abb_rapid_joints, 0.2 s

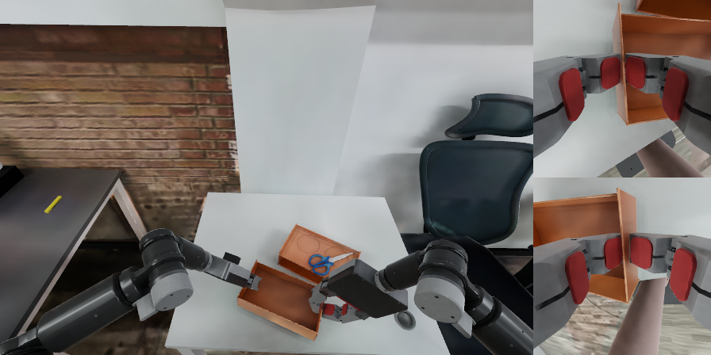R joints -84 87 -138 111 16 -91 -105, 360 -159 67, 12 37 -92, -39 -83 -39, 6. L joints -106 -103 149 -83 -4 77 -36, 442 46 71, 26 -35 -90, -48 -86 19, 6. Torso joints 177. Base. Camera 79 -2 845, 73 -1 -68, 0 -100 1
T_ROB_R: MoveAbsJ [-83.6,86.9,-138.0,111.3,15.6,-91.4,-104.6], vmax, fine, tool0;
T_ROB_R: g_MoveTo 6.5;
T_ROB_L: MoveAbsJ [-106.3,-103.3,148.6,-83.1,-4.2,77.2,-36.1], vmax, fine, tool0;
T_ROB_L: g_MoveTo 6.2;
Set_torso [177.0];
Set_base [0.0,0.0,0.0];

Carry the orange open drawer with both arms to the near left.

T_ROB_R: MoveAbsJ [-78.7,91.6,-140.3,102.5,16.5,-89.4,-105.0], vmax, fine, tool0;
T_ROB_R: g_MoveTo 6.2;
T_ROB_L: MoveAbsJ [-103.0,-100.5,144.2,-90.0,-2.5,80.4,-33.7], vmax, fine, tool0;
T_ROB_L: g_MoveTo 6.1;
Set_base [-0.1,0.1,0.0];
